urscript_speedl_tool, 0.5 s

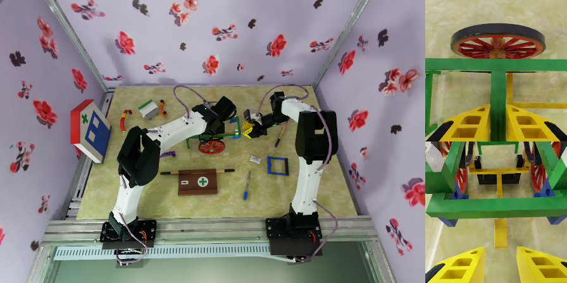R 144 778 512, -82 58 -4, -5 -1 100, 28. L -9 741 504, -4 85 52, 100 1 6, 12. Camera 847, 0 86 50, 100 0 0

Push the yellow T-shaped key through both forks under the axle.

speedl(in_tool([0.001, 0.000, 0.000, 0.00, 0.00, 0.00]), a=5) # right
rq_move(176) # right
speedl(in_tool([0.002, -0.006, -0.002, -0.09, 0.00, -0.06]), a=5) # left
rq_move(255) # left
